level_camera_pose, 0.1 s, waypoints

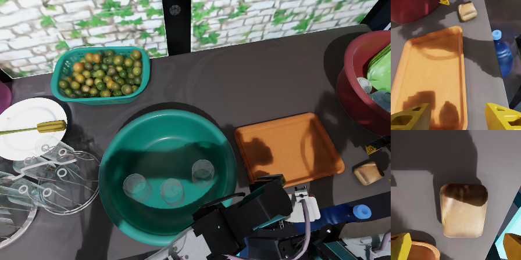R 551 630 188, -3 100 0, 40 1 -92, 81. L 210 535 88, 76 54 36, 22 31 -93, 46. Camera 700, 0 90 43, 100 0 0
R638657297497600500540501408081 L553634272576554536522531407046

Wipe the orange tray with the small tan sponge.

R638666295493600497539499408080 L552634272576555536522531407045
